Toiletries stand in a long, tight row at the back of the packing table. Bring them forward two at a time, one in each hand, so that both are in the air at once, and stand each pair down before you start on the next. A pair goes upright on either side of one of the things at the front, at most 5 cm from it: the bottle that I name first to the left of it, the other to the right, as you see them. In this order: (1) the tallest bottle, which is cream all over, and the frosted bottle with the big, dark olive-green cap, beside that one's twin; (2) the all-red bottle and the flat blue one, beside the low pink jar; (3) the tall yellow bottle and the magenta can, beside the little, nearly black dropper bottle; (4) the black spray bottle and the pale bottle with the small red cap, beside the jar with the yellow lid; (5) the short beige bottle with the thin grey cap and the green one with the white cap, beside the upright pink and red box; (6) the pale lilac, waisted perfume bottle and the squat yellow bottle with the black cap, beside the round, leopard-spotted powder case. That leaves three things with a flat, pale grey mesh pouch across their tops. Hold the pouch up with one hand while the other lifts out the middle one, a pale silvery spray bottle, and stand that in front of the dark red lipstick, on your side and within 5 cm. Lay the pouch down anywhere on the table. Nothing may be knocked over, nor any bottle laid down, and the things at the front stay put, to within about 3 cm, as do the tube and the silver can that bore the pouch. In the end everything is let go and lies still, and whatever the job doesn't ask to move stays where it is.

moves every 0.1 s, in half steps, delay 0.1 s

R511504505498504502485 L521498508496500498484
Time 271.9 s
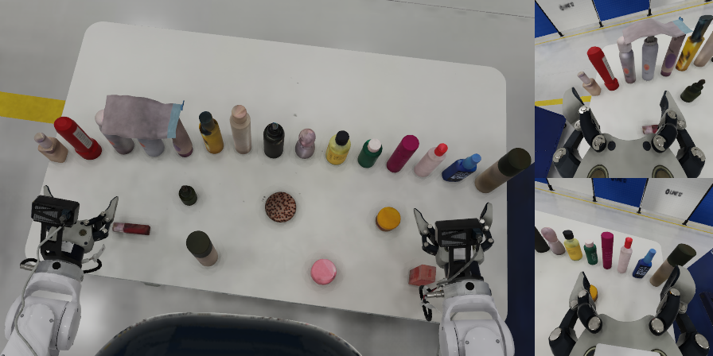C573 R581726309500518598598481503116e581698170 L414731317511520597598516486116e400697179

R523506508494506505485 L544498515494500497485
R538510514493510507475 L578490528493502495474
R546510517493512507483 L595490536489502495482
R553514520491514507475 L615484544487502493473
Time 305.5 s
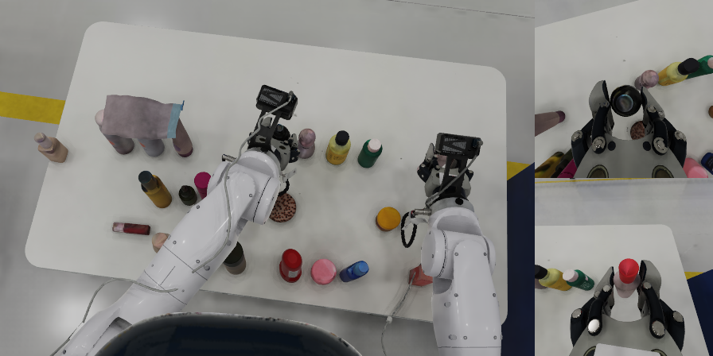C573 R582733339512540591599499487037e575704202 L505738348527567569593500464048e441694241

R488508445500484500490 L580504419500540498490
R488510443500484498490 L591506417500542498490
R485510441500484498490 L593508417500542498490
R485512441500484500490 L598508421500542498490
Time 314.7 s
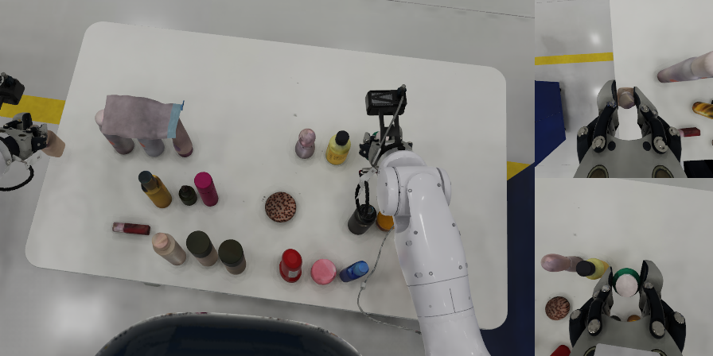C573 R553739346498575567600499504042e570697226 L388732348513574566598499481023e387685228

R519462468 L593432468502520500490
R518458464500502500490 L602428462502520500490
R524456459 L612426459502524500490
R523454457500502502490 L616426459500526502490
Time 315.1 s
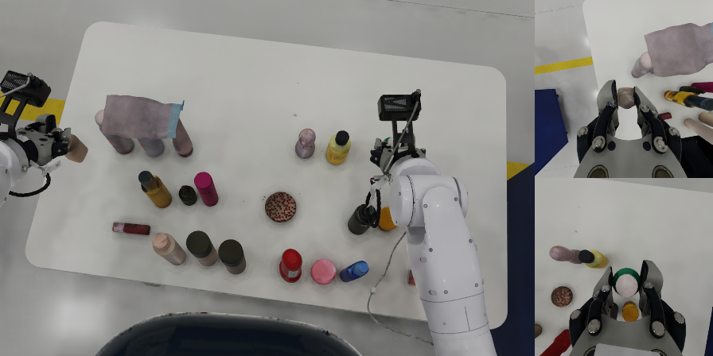C573 R557731340499575566600499503042e574698221 L406719340522574563595499469023e386686224

R527454453 L620430459500526502490
R527452453500504500490 L627432462502526500490
R529454449 L633444461502526500490
R529454449500502500490 L635454461502528500490e503488528
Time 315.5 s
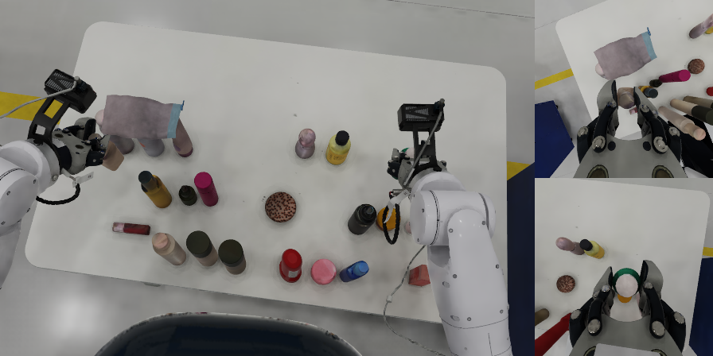C573 R563722330500575566600499500042e580699215 L430706332532575558588499453023e387686226

R532460446500504500490 L640466458502528500490e504486532
R532464446 L634476459502528502490
R532474444e549484452 L642488458502528500490
R534480442500504500490e555478448 L640492460502528498490
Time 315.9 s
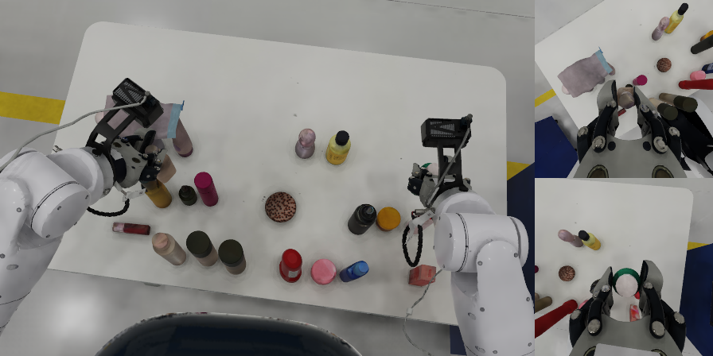C573 R569713320501575566600500498042e586698207 L457701324542574552578499437023e390685232

R538488441 L642500456502528498490e533494545
R534496442 L640502458502528500490e536488548
R536508442500504500490 L638510457500528502490
R536516442e530478428 L640514458500526502490
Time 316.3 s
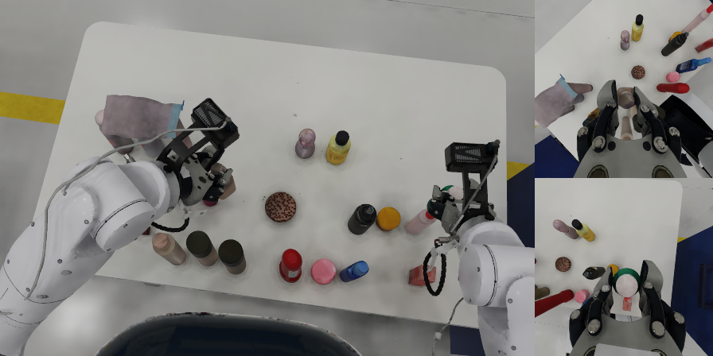C573 R576711309503575567600500496042e594694196 L484701315552573543565499424023e399685240

R532530444498504500490e526476429 L638520457500526500490
R534536446 L638524457500526500490e567494539
R529548449498504500490 L636530457500526500490e568492537
R527552451 L634532457500526500490
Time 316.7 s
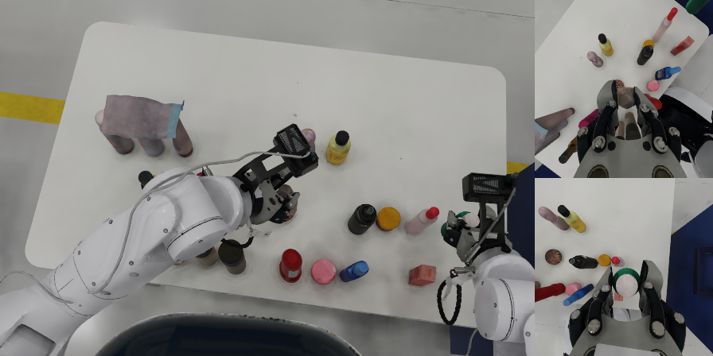C573 R582715299505574567600499494042e597691183 L512704307559573533550499413023e413686247

R523560453498504500490 L632540455502524500490
R523562455 L628546454502522500490
R519568458498504500490 L623556450500522500490
R519570458496506500490 L618562453500522500490
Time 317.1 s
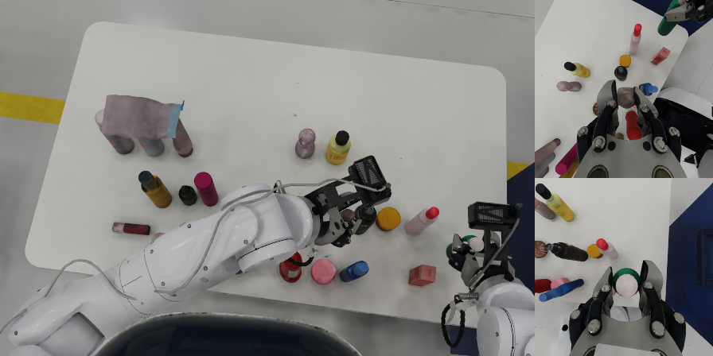C573 R587726291506574567600499492042e593690171 L538712298565572524535499406023e429686250

R514570462 L602576455500522500490
R512570464498504500490 L588584456500520500490
R511568469 L564592457500516504490
R505568469496502502490 L549596454499516506490
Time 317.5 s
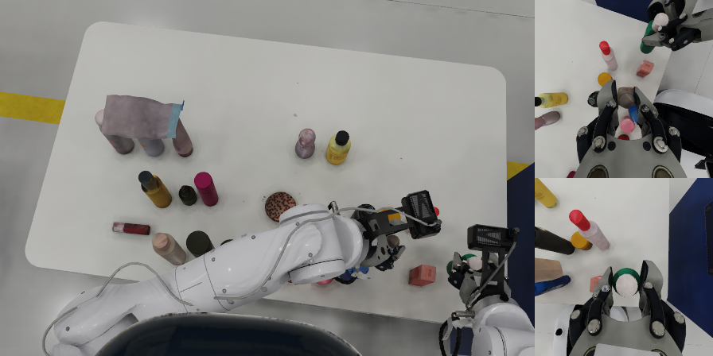C573 R590738285509574567599499489042e590690163 L558726289569571514521499402023e442687249

R503560475 L532588462499514506490
R502554480498502502490 L521580470498510504490
R498544486 L508556483
R497536492 L501540492
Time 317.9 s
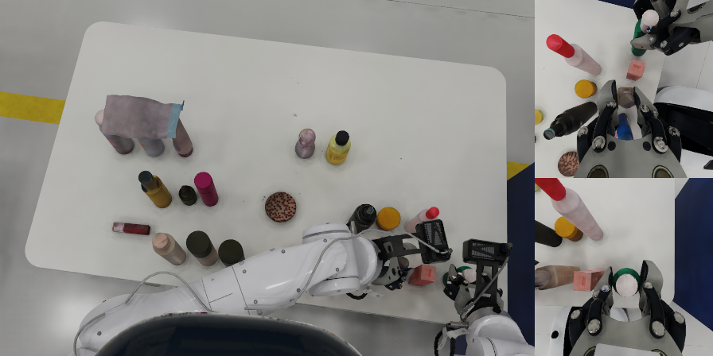C573 R592748281509574567599499487042e587690161 L564742282568573508513499401023e449687246

R496524496 L500520500
R498516498 L502512498
R498510498 L502506498
R498506498 L502504498
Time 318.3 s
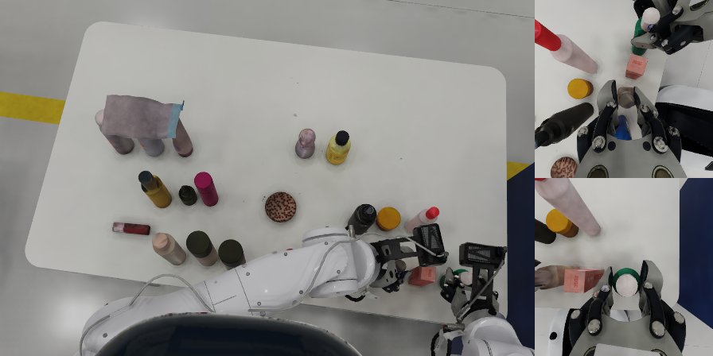C573 R592752281509574566599499487042e586691161 L564746282567573508513499401023e450688245

R496504498
R496504498
R496504498
R498504498
hold
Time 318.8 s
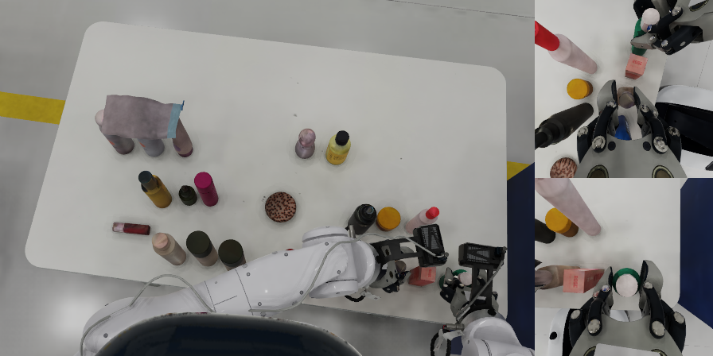C573 R591752280509574566599500487042e586691161 L564746282567573508513499401023e450688245

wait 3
R498500500500500500514 L500500500500500500514
R498500498500500500512 L500498500500500500513
R499494494500500500510 L496494496500500500511
R499488490 L489488495
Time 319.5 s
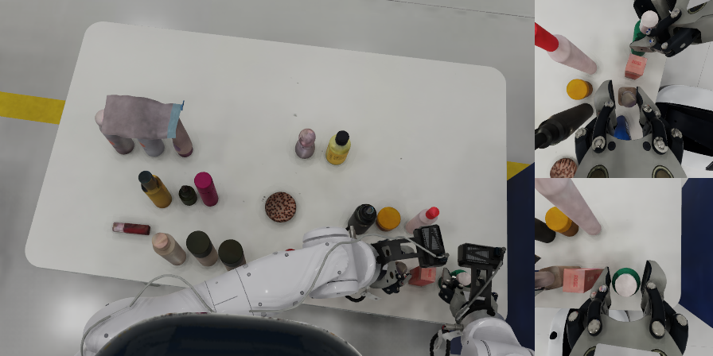C573 R591752280509575566599500487052e586690160 L564746282567573508513499401033e450688245

R500476480 L477478494
R499468472 L471468495
R498458462 L463458496
R495450456 L459450496
